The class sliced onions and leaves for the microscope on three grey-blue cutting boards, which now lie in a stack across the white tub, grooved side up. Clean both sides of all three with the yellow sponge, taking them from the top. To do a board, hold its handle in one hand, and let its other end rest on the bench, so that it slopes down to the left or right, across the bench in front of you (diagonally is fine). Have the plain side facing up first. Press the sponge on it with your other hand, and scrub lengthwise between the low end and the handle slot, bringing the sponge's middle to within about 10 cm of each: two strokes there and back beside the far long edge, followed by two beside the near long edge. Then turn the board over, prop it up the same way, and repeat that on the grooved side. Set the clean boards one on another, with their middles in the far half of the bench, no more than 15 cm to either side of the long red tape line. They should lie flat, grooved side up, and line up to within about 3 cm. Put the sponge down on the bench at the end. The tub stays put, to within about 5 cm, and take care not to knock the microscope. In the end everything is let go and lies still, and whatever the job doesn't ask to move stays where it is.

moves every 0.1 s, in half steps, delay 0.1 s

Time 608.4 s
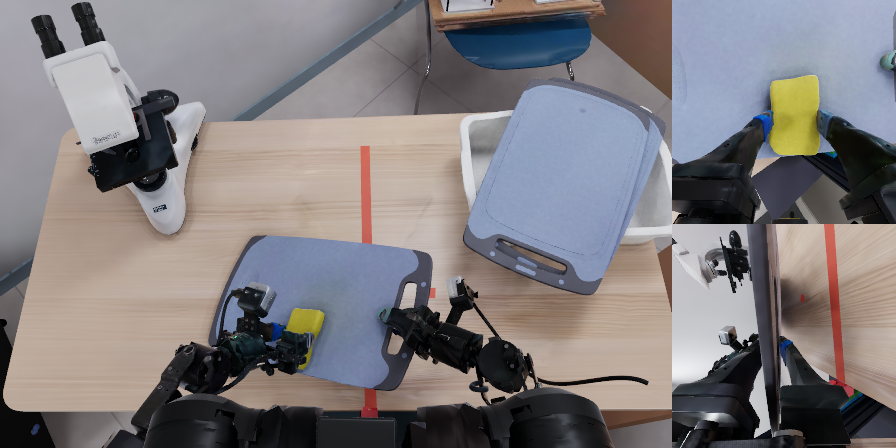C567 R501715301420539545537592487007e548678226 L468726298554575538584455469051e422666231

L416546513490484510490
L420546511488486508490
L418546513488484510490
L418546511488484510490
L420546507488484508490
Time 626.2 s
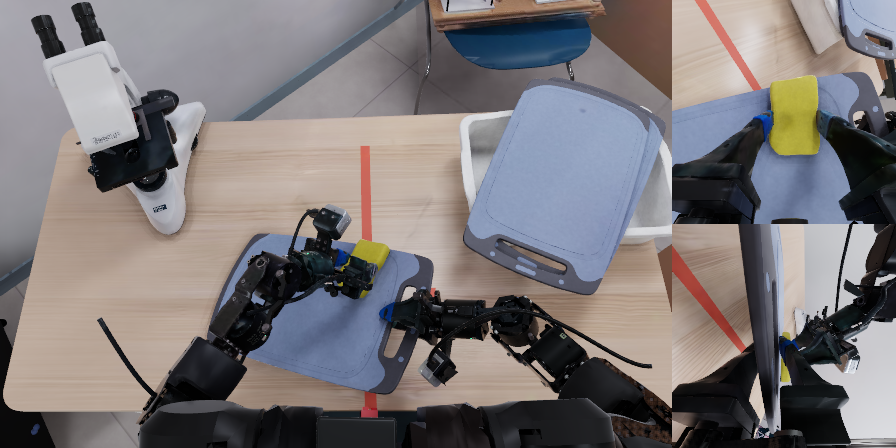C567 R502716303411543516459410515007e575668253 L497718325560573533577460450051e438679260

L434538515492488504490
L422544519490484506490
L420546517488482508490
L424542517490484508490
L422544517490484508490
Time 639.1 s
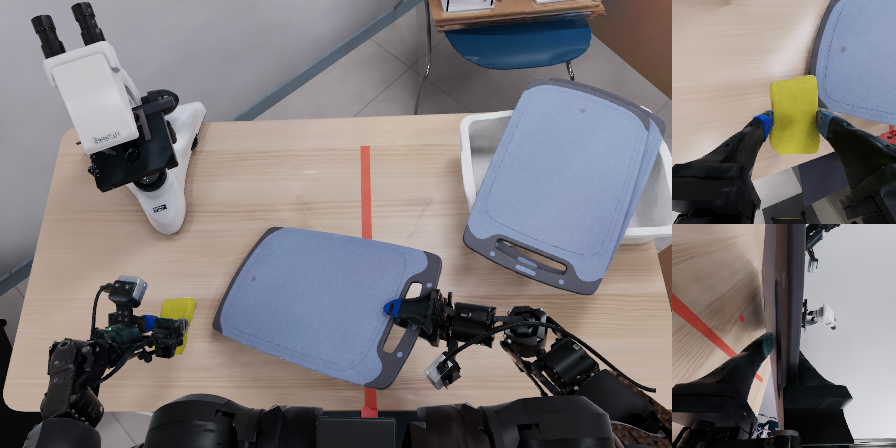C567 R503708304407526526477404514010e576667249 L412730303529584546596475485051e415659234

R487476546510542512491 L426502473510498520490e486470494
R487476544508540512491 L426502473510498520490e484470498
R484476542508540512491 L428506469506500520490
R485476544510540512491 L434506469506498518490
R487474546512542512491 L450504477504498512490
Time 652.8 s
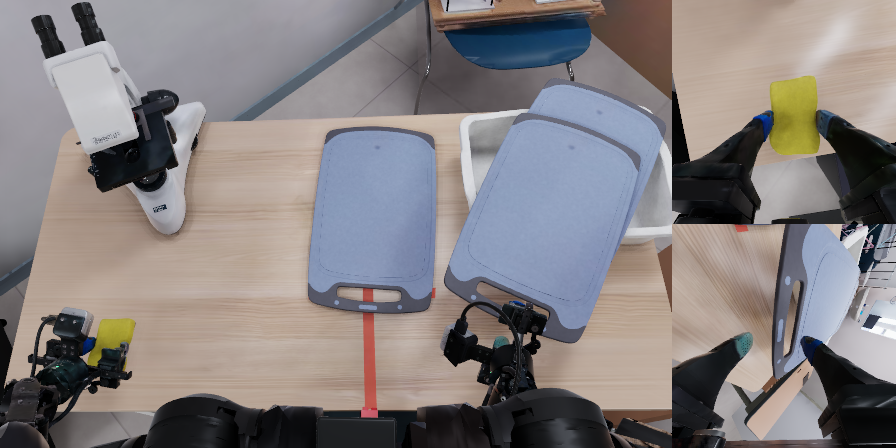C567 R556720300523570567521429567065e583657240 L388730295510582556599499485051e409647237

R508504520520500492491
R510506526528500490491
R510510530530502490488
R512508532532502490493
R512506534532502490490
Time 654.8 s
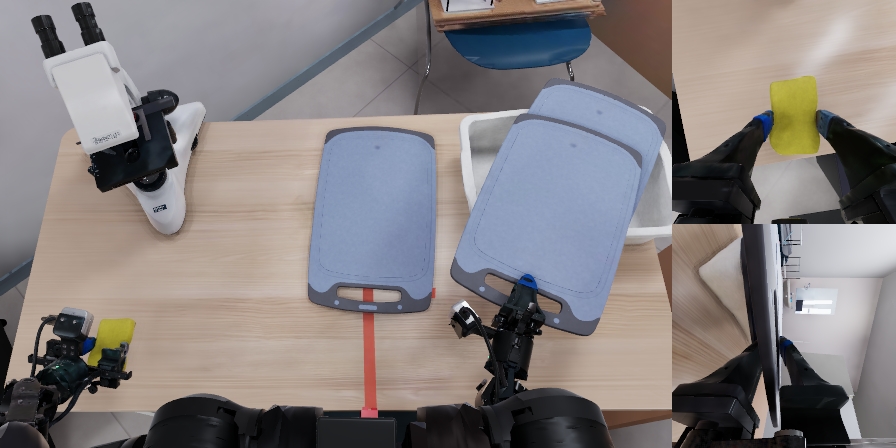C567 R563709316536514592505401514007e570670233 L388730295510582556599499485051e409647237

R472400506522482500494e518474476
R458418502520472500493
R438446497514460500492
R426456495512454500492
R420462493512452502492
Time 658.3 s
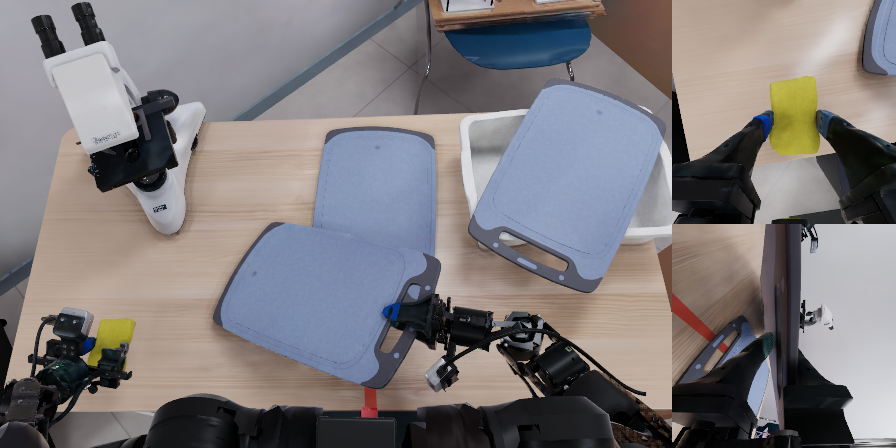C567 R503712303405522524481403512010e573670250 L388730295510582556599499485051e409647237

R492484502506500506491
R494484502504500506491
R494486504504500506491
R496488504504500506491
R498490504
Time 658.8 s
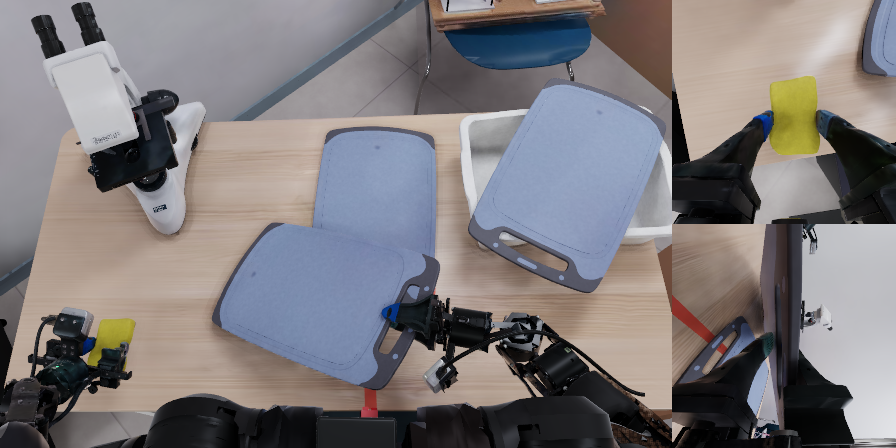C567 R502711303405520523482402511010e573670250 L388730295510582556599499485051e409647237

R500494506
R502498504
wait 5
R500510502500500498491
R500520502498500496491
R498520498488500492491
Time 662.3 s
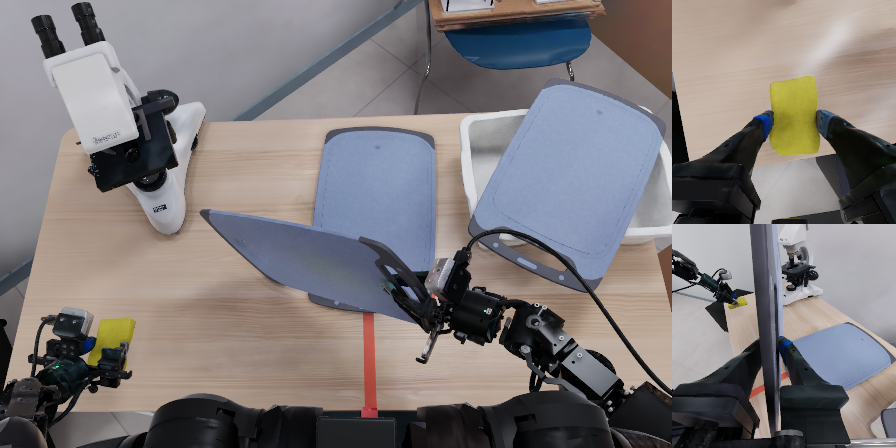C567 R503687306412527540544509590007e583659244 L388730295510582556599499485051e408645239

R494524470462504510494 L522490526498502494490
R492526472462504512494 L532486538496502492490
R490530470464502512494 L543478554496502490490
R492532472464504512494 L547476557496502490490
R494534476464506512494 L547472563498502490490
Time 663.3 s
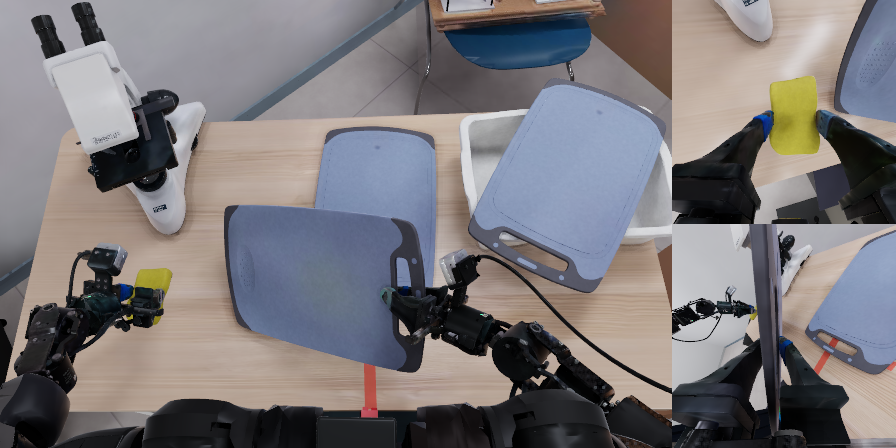C567 R502698305417532546553570547007e579663240 L406721318522585548597484483051e409650246

R492548478466506514494 L559494553498500488490
R492548478468506514494e470526474 L563504547496502488490
R494548478468506512494e464530470 L567514543494502488490e530552534
R496546482468510512494 L563514543494500488490e534550538
R498542486470510512494 L565512545496500488490
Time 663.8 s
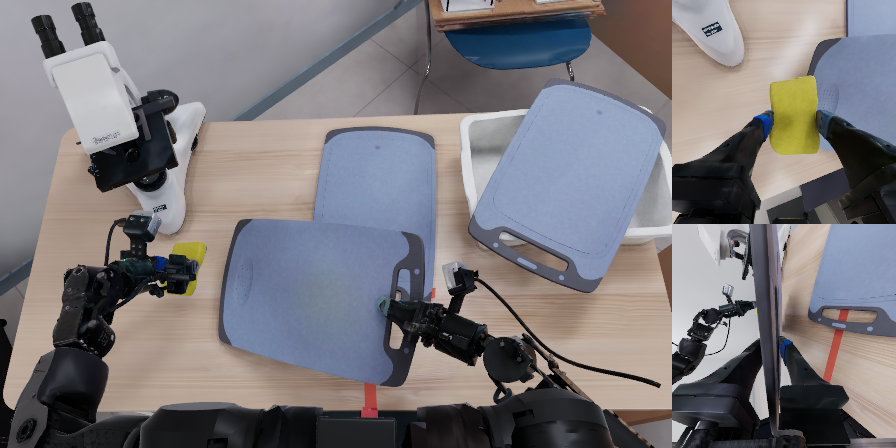C567 R501707303418535546547587517007e573669237 L420722328530585544595475483051e414659253

R498540486470510512494 L561510545498500490490
R498532488472510512494 L565514543496502488490
R498526488474510512494 L562518537494502488490
R498514490486504508494 L540512526496502494490
R498508490496500504494e466510480 L534512518496500496490
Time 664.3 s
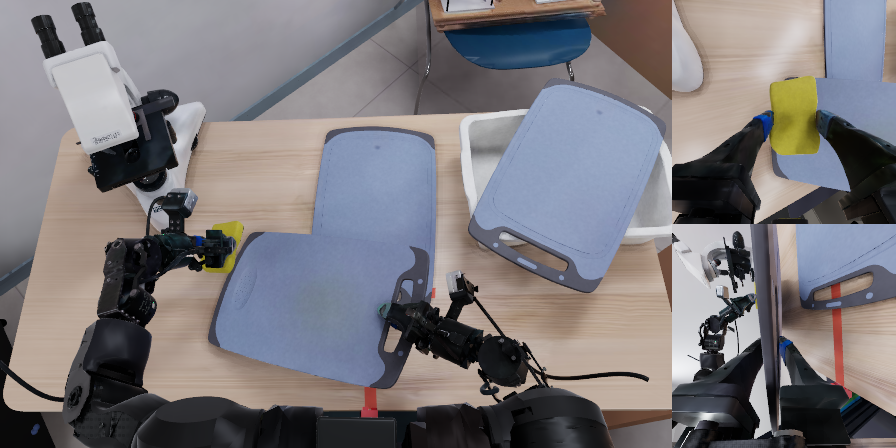C567 R501714303420539546539592489007e563674231 L434725338538582542592466483051e422666263

R498506488500498502494e468508480 L534518512496500496490
R498508488 L538518512496502494490
R498508490502496500494 L530514510496502496490
R498506490e474506488 L522510510498502496490
R498506488e466506484 L522510506
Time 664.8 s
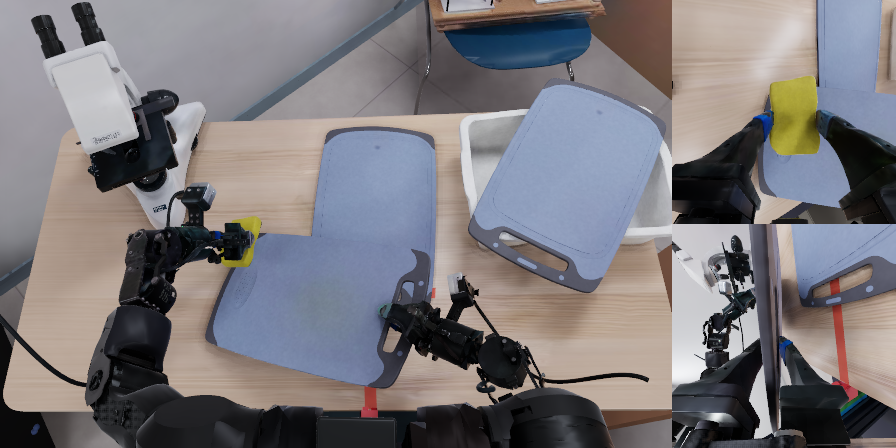C567 R501714303420539546536592485007e557676229 L441728341541582540591462485051e426668267

R498506488 L518512504498502498490
R498506490 L518510504
R498504492 L516508506498500498490
R498502494e456508489 L516508504
R498504494e450508489 L516506504498502498490
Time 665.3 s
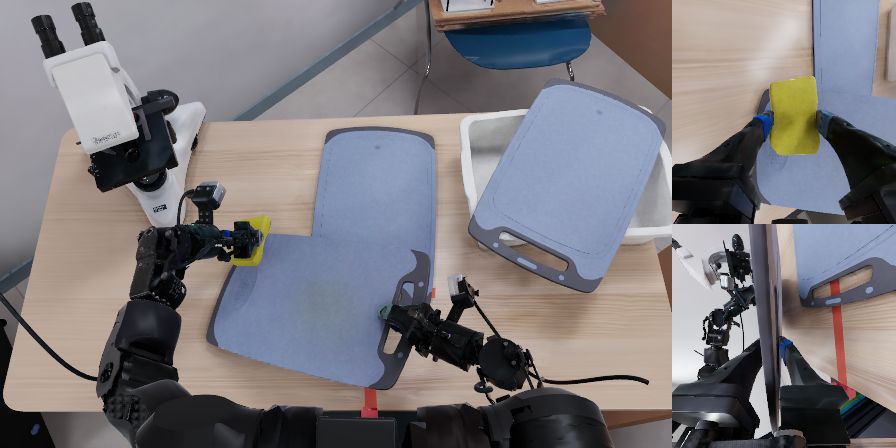C567 R501715302419538545537592488007e553677228 L445730343543582538590460485051e429669270

L510504502
L506502502
L504502500
L504502500
L504502500
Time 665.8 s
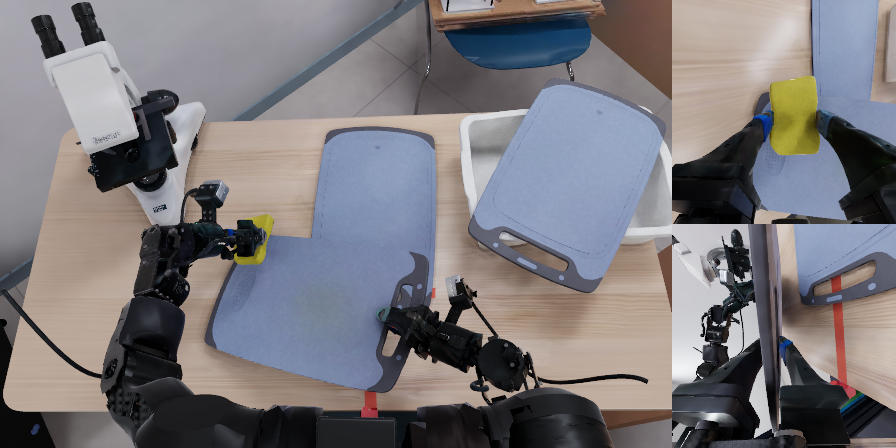C567 R501715301419538544536592487007e549678227 L446731343543582538590459485051e429669270

L504502498
hold
hold
hold
hold
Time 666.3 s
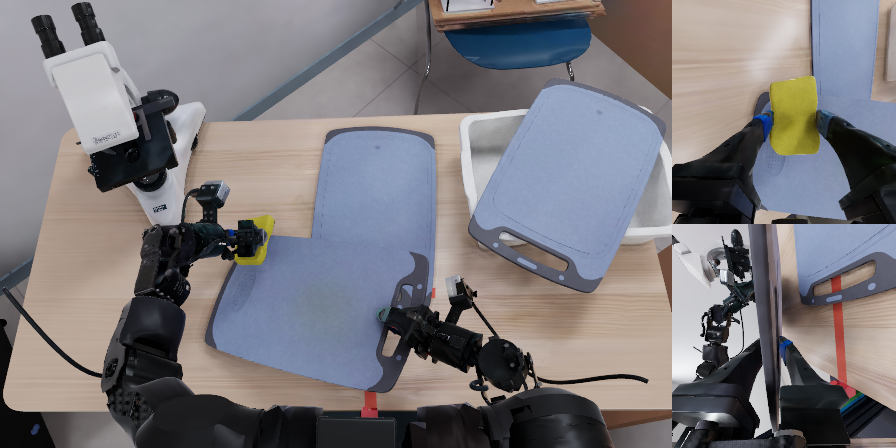C567 R501715301419538544536592487007e548678226 L446731343543582537590459485051e430670271

L506526488498494500490
L510550478496488500490
L518562474494492500490
L518556480
L536518484502506500490
L556488477504512498490
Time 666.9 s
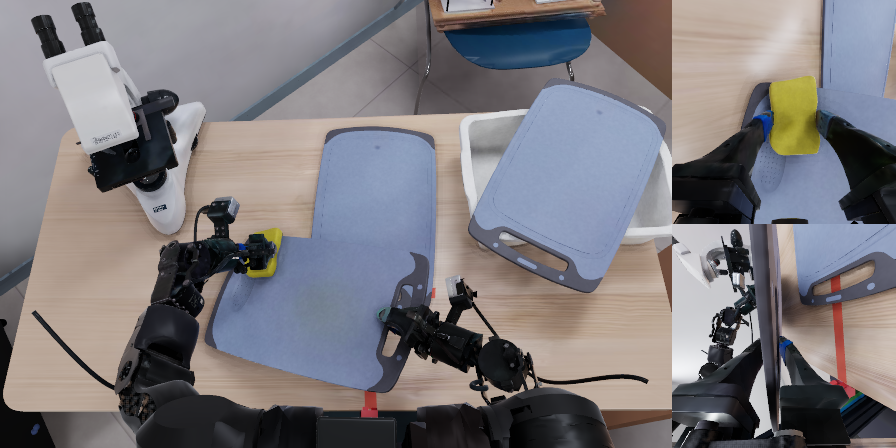C567 R501715301419538544537592487007e548678226 L449740340541582539591460489051e432672269

L574476471504518496490
L576476465502518496490
L576476463502518496490
L576478463502518496490
L574480463502520498490
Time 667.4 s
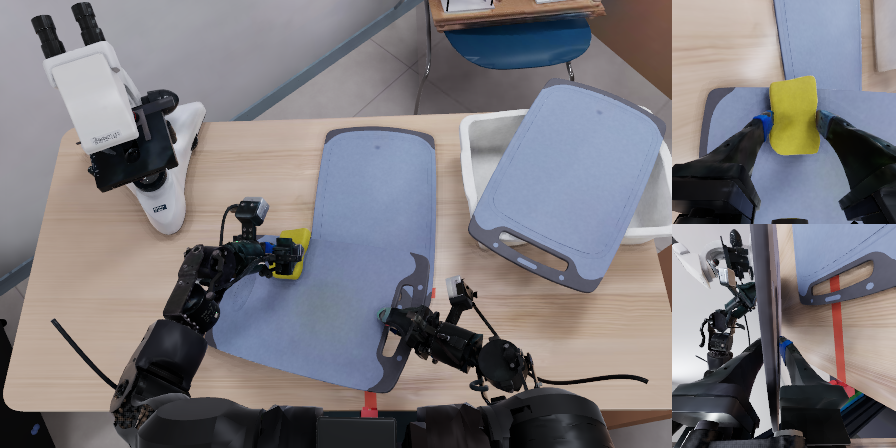C567 R501715301419539544537592487007e548678226 L464732337547579540588459477051e431674264

L574478463502520498490
L574478463502518496490
L576476463502518496490
L576476463502518498490
L576476465502518496490
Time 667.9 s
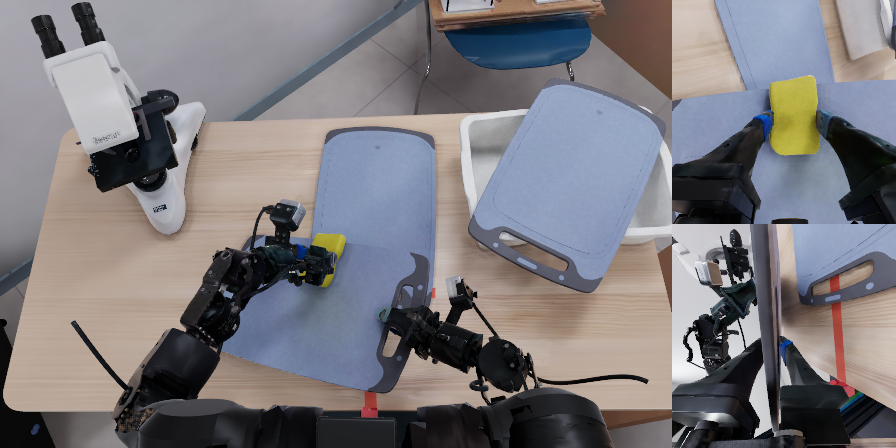C567 R501715301419539544537592487007e548678226 L480725332552576537584460464051e432676261

L576476465502518496490
L574476465502518496490e526516496
L576474465502518496490e528516498
L522498482498506498490
L468524500492494500490
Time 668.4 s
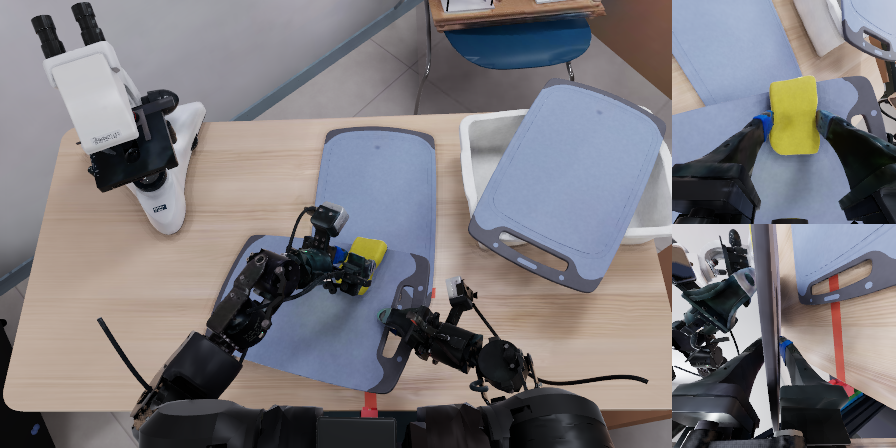C567 R501715301419539544537592486007e548678226 L496718327559573534578460452051e436678261

L434538513490486504490
L418546519490482508490
L418546517490482506490
L422546513488482506490
L420546513488482508490
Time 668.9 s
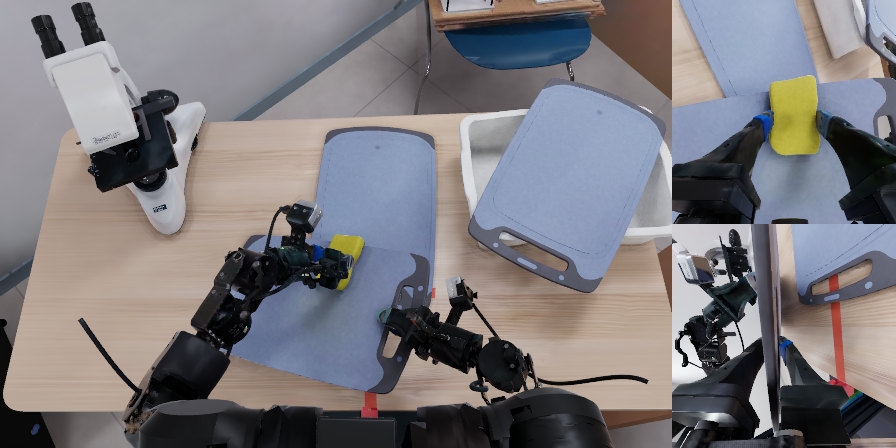C567 R501715301419539544537592486007e548678226 L483724331556574536582457462051e434677261

L420546515490484508490
L418546515490484506490
L418546513488482506490
L416546513488482508490
L416546513488482510490
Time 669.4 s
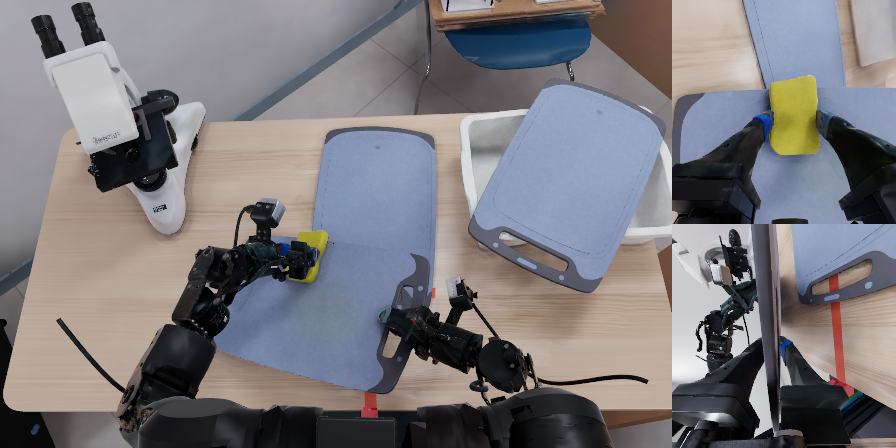C567 R501715301419539544537592486007e548678226 L467732337551577539586456474051e433675264

L416546511486482508490
L418546511486482506490
L420546509488482506490
L476522492494494504490
L530496474498508504490
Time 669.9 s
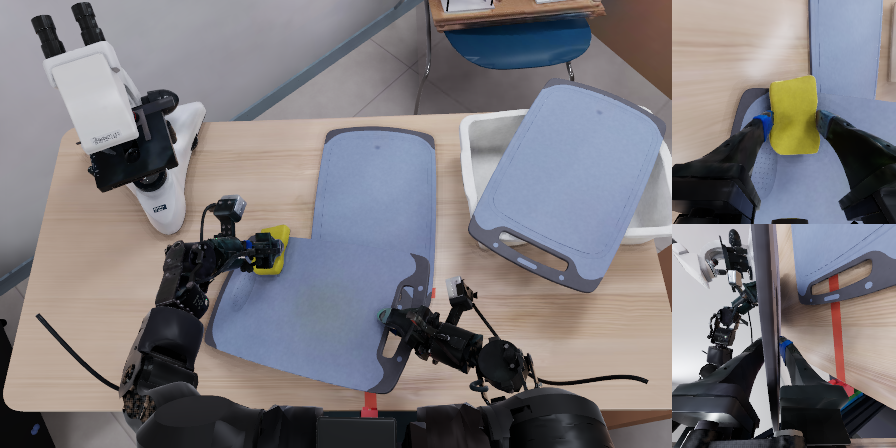C567 R501715301419539544537592486007e548678226 L452739341543580540590458487051e433673268

L564480467502516500490
L574476467502518496490
L574478463502518496490
L574478463502518496490
L572478463502518498490e512514478
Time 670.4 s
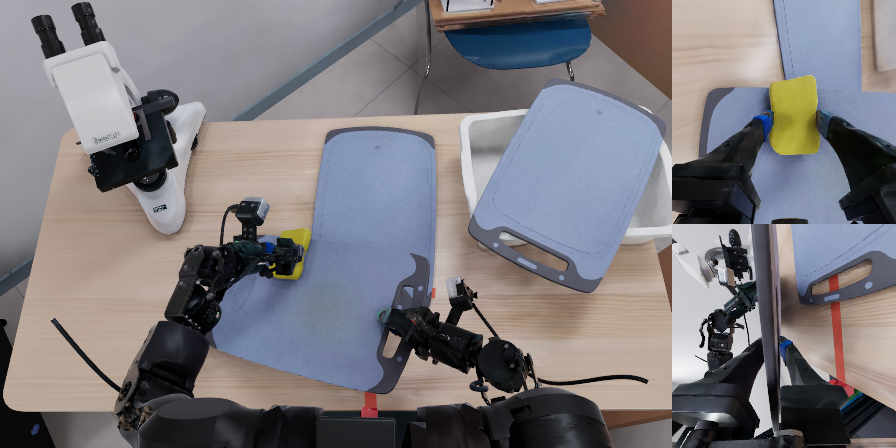C567 R501715301419539544537592486007e548678226 L464732337547579540588459477051e432675263

L572478463502518498490e514514480
L576476465502518496490
L576476465502518496490
L576476467502518496490
L574476465502518496490
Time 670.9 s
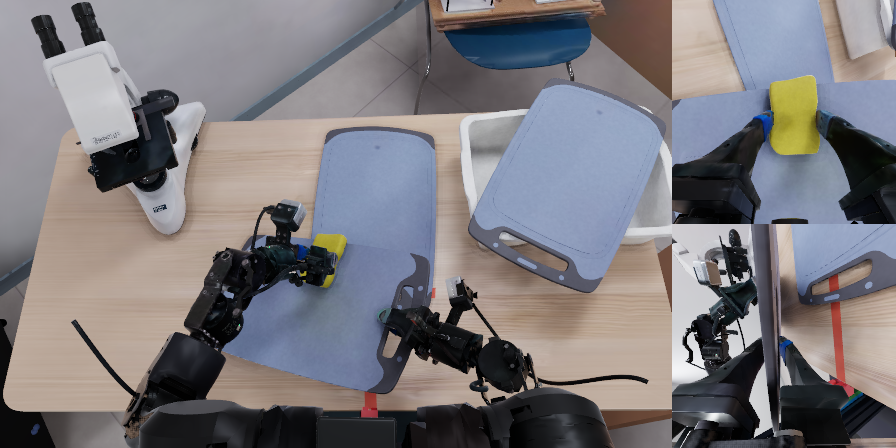C567 R501715301419539544537592486007e548678226 L480725332553577537584460464051e435677260

L574474465502518496490
L574474465502518496490
L574474467504518498490
L520500484498506500490
L470522500492494500490
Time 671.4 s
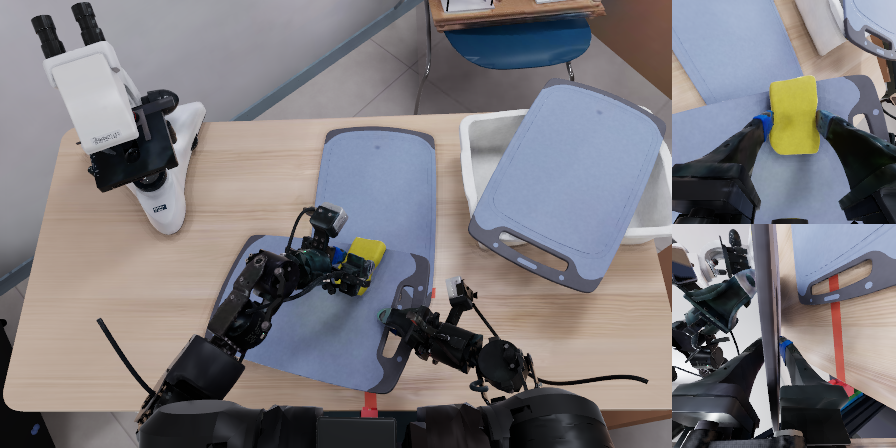C567 R501715301419539544537592486007e548678226 L496718327559574534578460452051e438679260

L436538515490486502490
L420544519490482506490
L418546517490482508490
L420546515490482508490
L420546515490484506490
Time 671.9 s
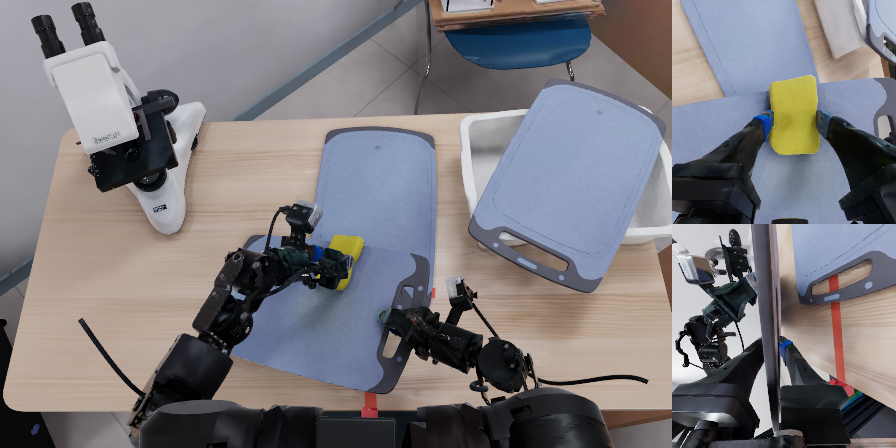C567 R501715301419539544537592486007e548678226 L484724331557574536581457461051e435678260

L418546515488484506490
L418546515488482508490
L418546513488482508490
L418546513488482508490
L416546513488482508490
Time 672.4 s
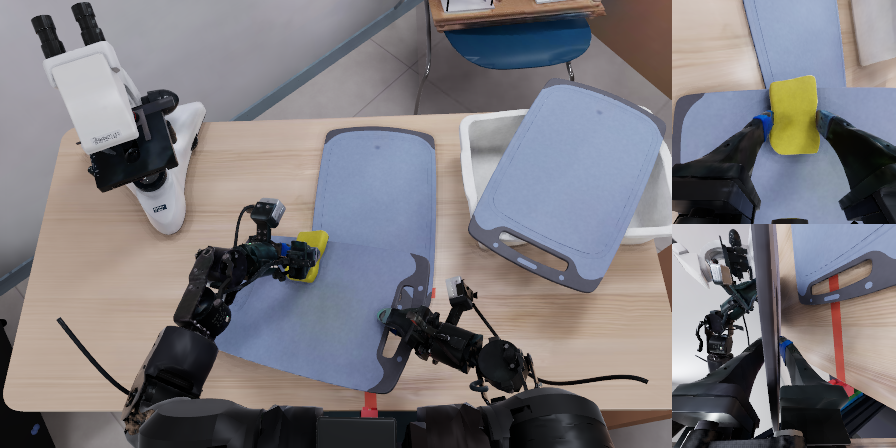C567 R501715301419539544537592486007e548678226 L469731336551577539586456473051e434676263

L416546511488482508490
L422544507488484508490
L432540505488486506490
L446534503490488506490
L454494489492494504490
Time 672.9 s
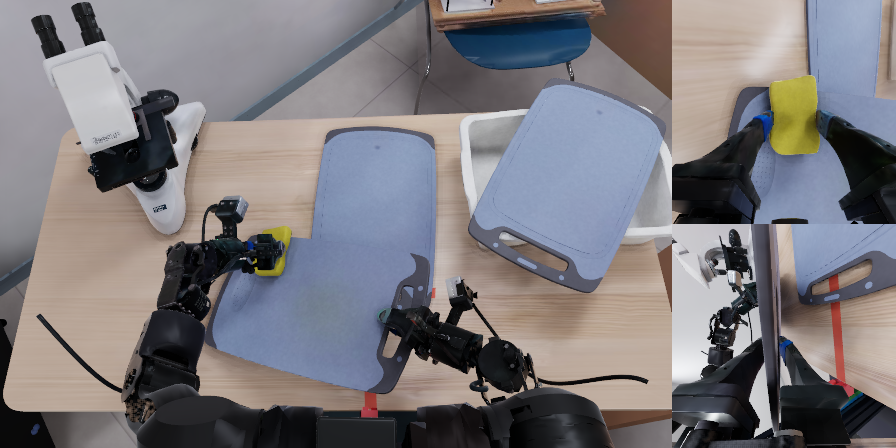C567 R501715301419539544537592486007e548678226 L451739341543581540590458487051e433674267

L456456477494498502490
L468464482
L486484500
hold
hold
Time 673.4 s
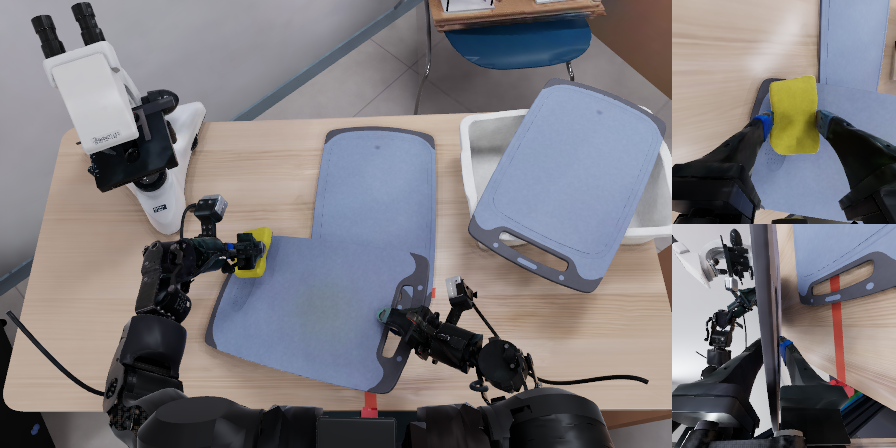C567 R501715301419539544537592487007e548678226 L445734338542583538591459489051e428672263

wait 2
L494494470
L485488442
L473490428
L473496430
L477502430
L477506434
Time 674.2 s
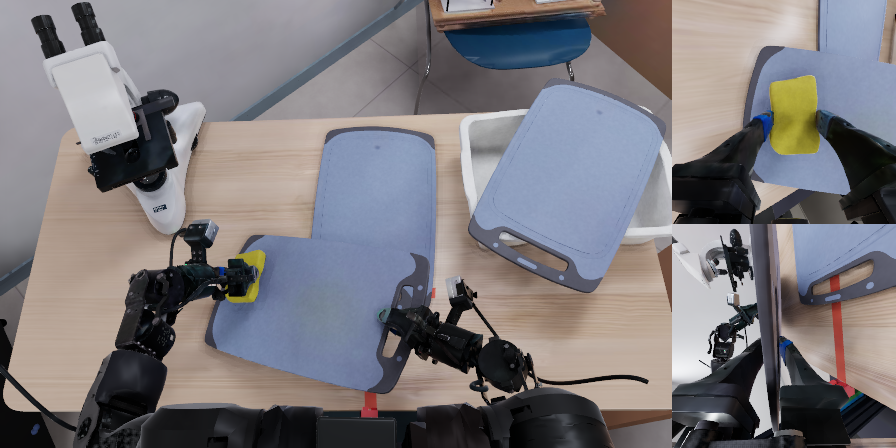C567 R501715301419539544537592487007e548678226 L442733324543582538590458489051e423670252

L479512434
L479518434
L479522432
L493530456
L508538482
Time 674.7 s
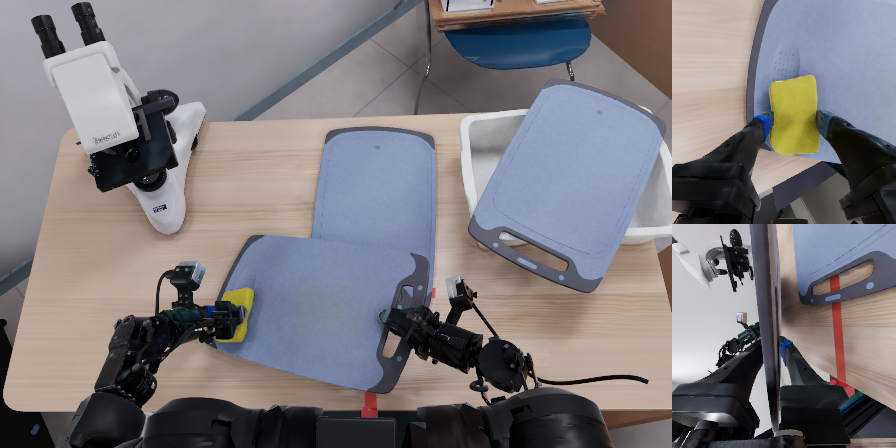C567 R501715301419539544537592487007e548678226 L437738308542583537591459490051e419667240

L536512490504506500490
L558486481504512498490
L576474471504518496490
L578474465504518496490e506498470
L578474463504518496490e508500472
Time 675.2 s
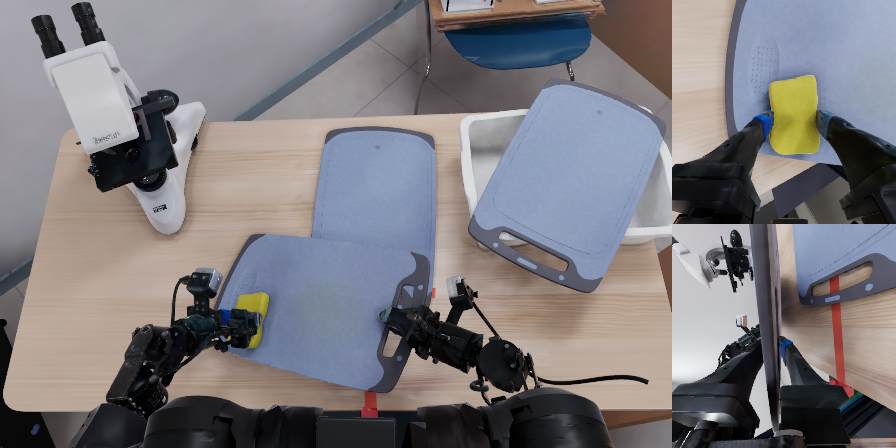C567 R501715301419539545537592487007e548678226 L446735307543581540590461482051e420667237

L578474463502518494490
L578474465502520494490
L578474465502520496490
L578474463502518496490
L578474463502518494490
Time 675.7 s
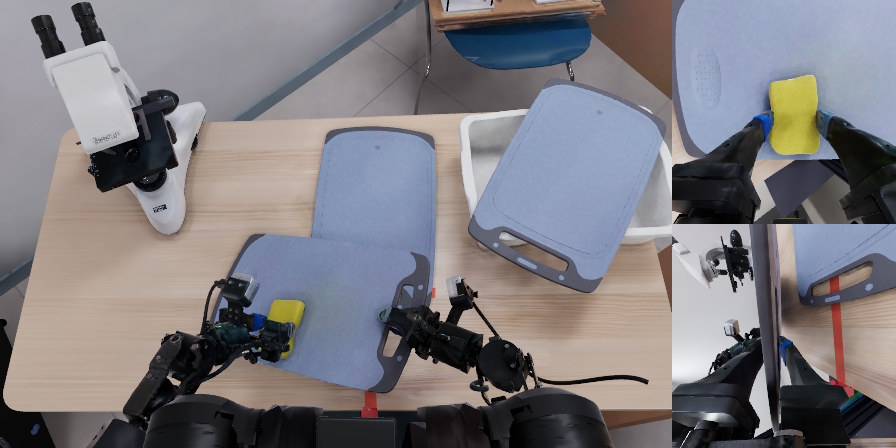C567 R501715301419539545537592487007e548678226 L462728302549578539587461468051e421666233

L578474463502518494490
L578472463500518494490
L578472463500518494490
L578470463502520494490
L578470465502520494490
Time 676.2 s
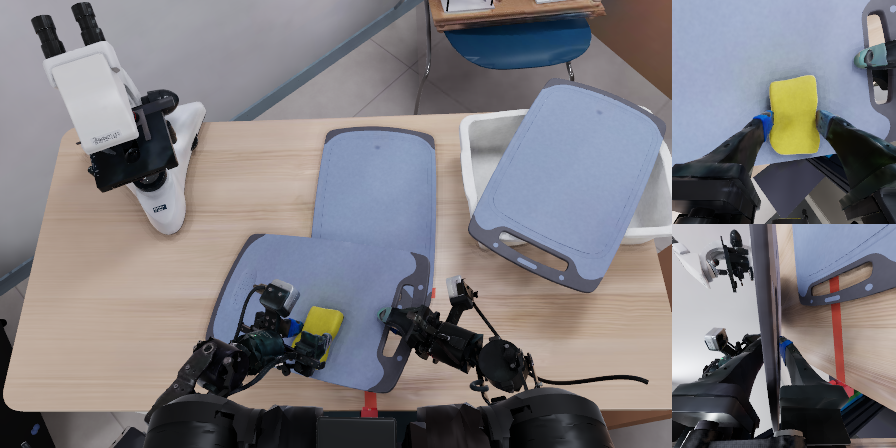C567 R501715301419539545537592487007e548678226 L479721297555575536581461456051e423668231

L526494482498506496490
L472520500492494498490
L436536513490488504490
L420544519492484510490
L418546517492484510490
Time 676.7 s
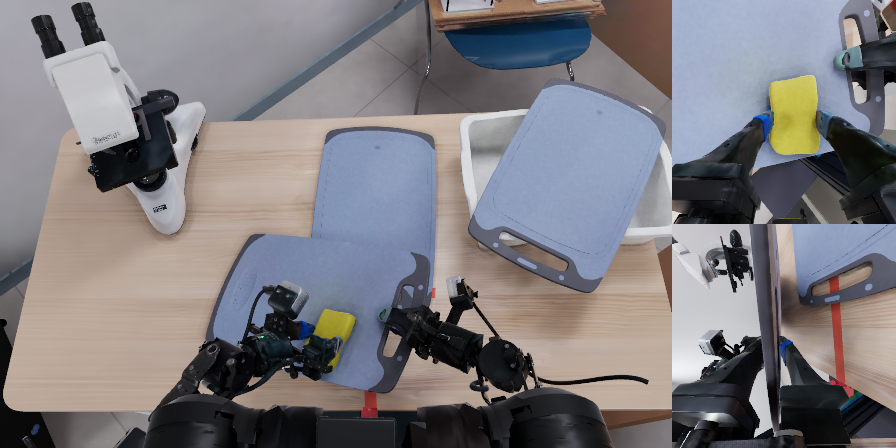C567 R501715301419539545537592487007e548678226 L480720297559573534579456456051e423668232

L420546513490484508490
L420544515490484508490
L418546515490484510490
L418544517490484510490
L418544515488484510490
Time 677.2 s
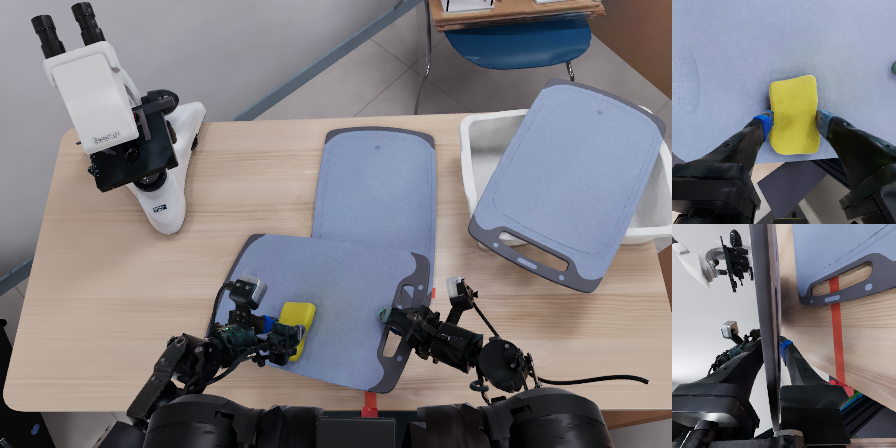C567 R501715301419539545537592487007e548678226 L464728302553575538584456469051e421667233

L416544515488484510490
L416546513488484510490
L418546513488484508490
L420544511488484508490
L420544511488484508490
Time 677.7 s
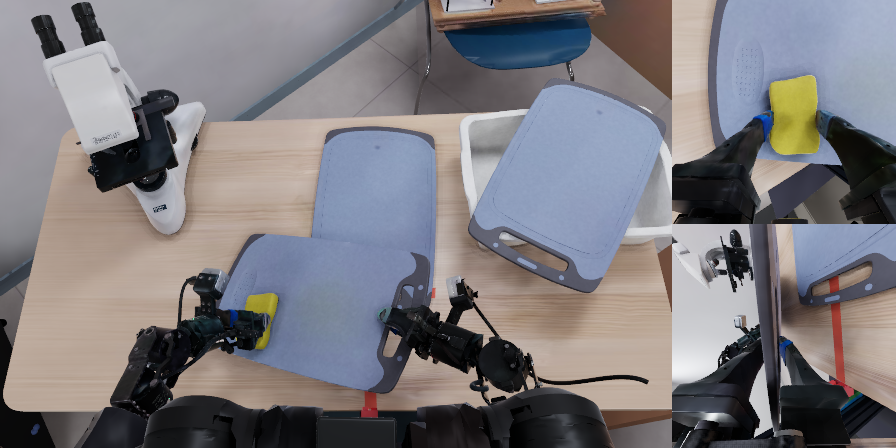C567 R501715301419539545537592487007e548678226 L447735308546579540589457482051e421668237

L476518492494496506490
L530494476498508504490
L564478467502518498490
L574474465502520496490
L576474463502518496490e508500474
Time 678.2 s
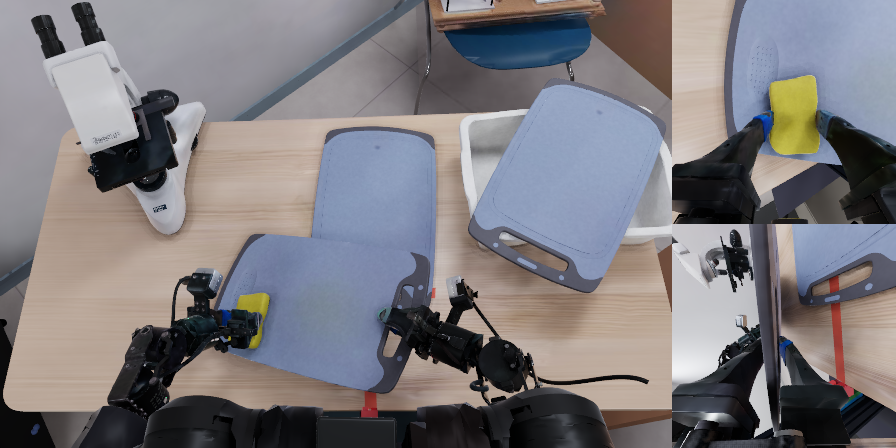C567 R501715301419539545537592487007e548678226 L448735307544580540590460481051e421667236

L578474463502518496490e510502474
L578476463502518494490
L578474463502520494490
L578474463502518496490
L578474463502518496490
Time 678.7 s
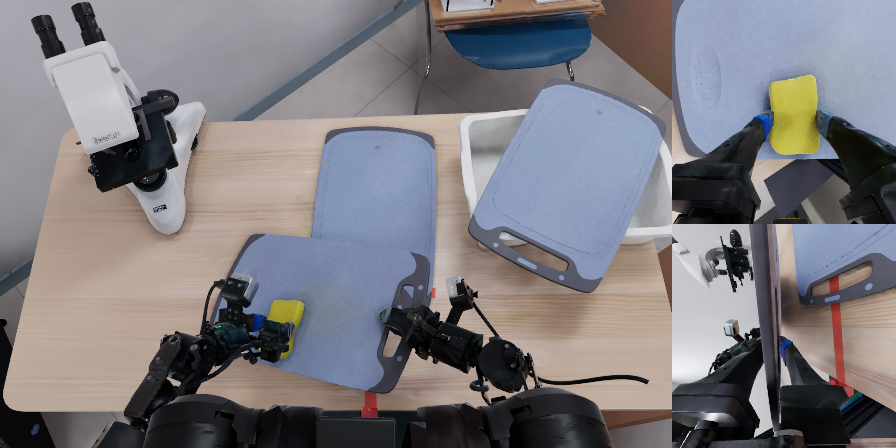C567 R501715301419539545537592487007e548678226 L462728302549578539587461469051e422667232

L580474463502520494490
L578474463500518494490
L578472463500518494490
L580470461502520494490
L578472463502520494490
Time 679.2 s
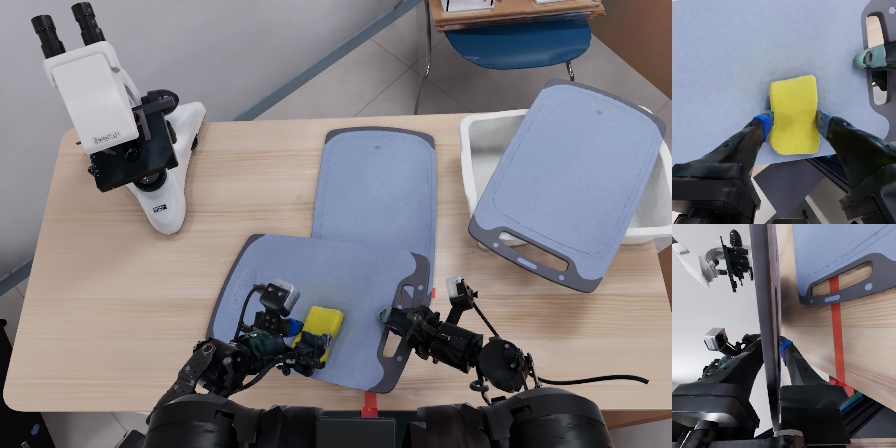C567 R501715301419539545537592487007e548678226 L479720297555575536581461456051e424669231

L524496482498506496490
L472520500492494498490
L438536513490488504490
L422544517492486510490
L418546517490484510490
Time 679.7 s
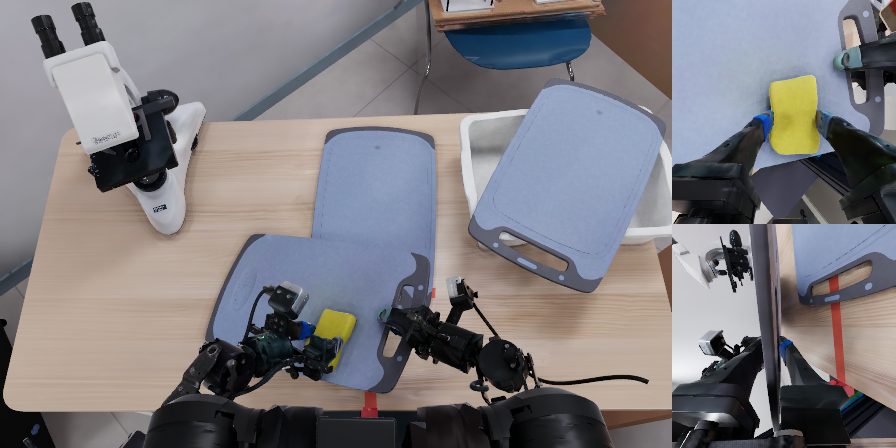C567 R501715301419539545537592487007e548678226 L481720297560573534579456456051e424669231

L418546515488484508490
L416546515490484510490
L416546517490484510490
L418546515490484510490
L418544515490484510490
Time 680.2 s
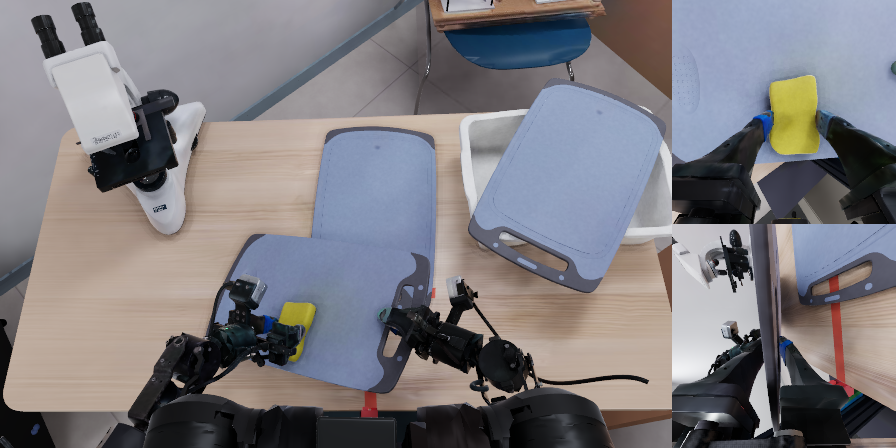C567 R501715301419539545537592487007e548678226 L464728302554576538584456469051e422668232

L418546513488484510490
L416546513488484510490
L416546513488484508490
L416546511488484508490
L418546509488484510490
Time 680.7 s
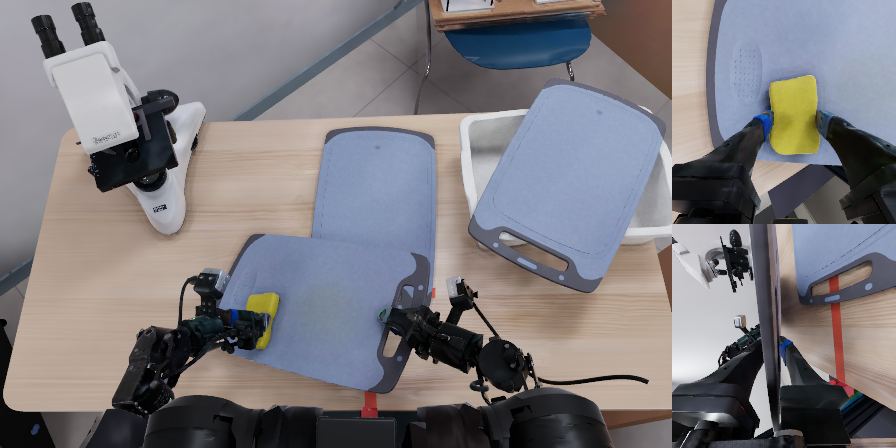C567 R501715301419539545537592487007e548678226 L446736308546579541588457483051e421668237

L436508503488490508490
L456470499492496506490
L462462498
L466470502
L470484496
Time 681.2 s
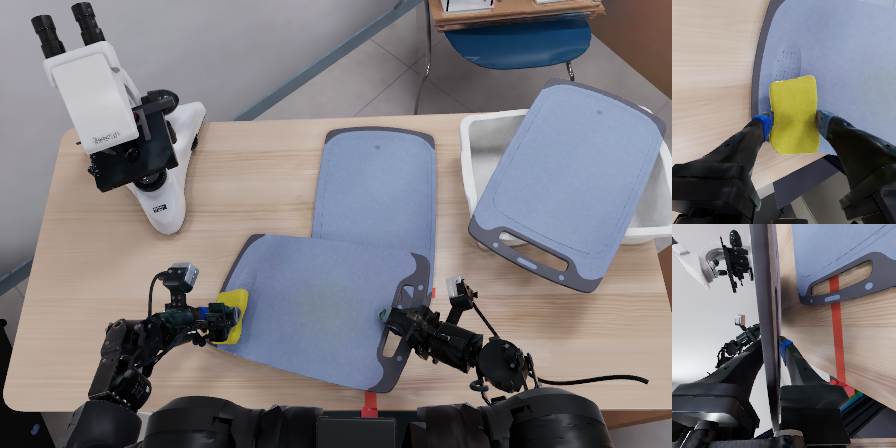C567 R501715301419539545537592487007e548678226 L435734309542582538591459489051e419666238

L474488496
L478490498e500500496
L480490498e502502496
L486492500
L488496498
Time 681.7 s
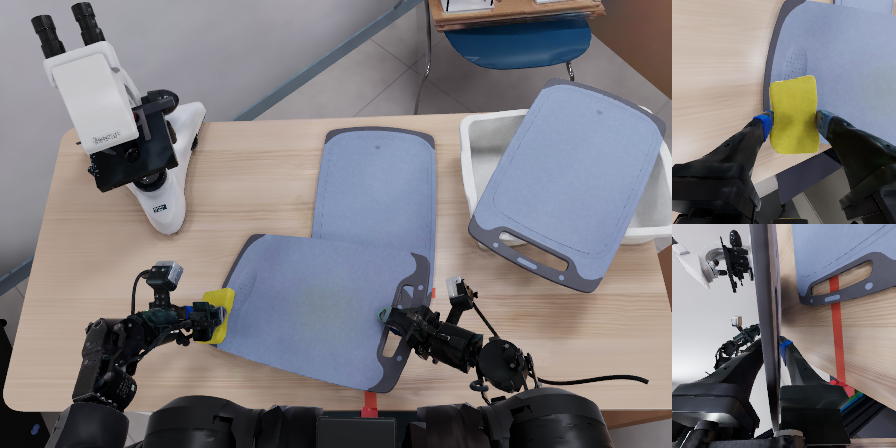C567 R501715301419539545537592486007e548678226 L430731308541583538591460489051e418664238

L486494498
L484492498
L486494500
L492498498
L496498500
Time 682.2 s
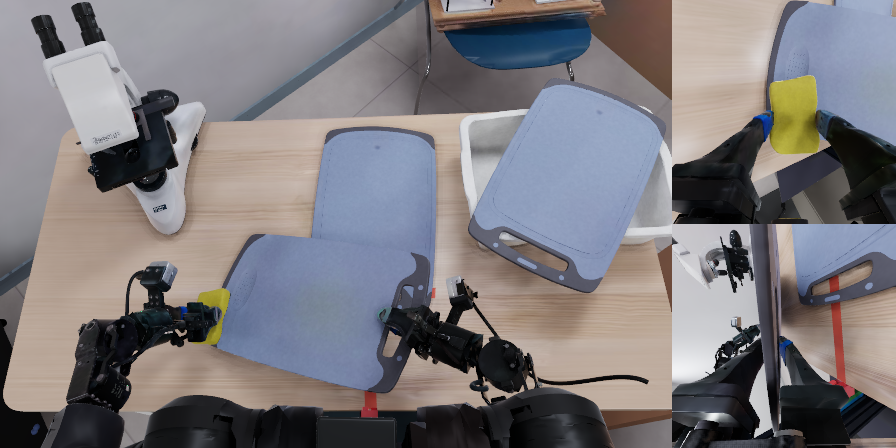C567 R501715301419539545537592487007e548678226 L429730307542583538591459489051e417664237

L496498500
L496498502
L496498502
L496498502
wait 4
R500492500506498498494 L488500496502500502490
R500486500512496494494 L476500492504500506490
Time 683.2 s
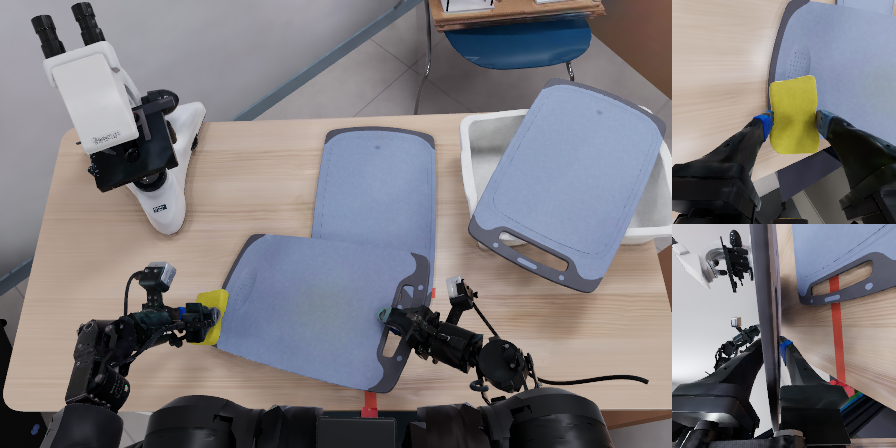C567 R501715301419539545538592488007e548678226 L428730307542582538591460489051e417663237

R500470500524490492494 L452502485506498514490
R500462500532486490494 L436504477508500518490
R500456502536484488494e502498494 L426504475510500520490
R500456504538482488494e502498496 L426504473510498520490
R504456506538484488494 L428504473508498520490
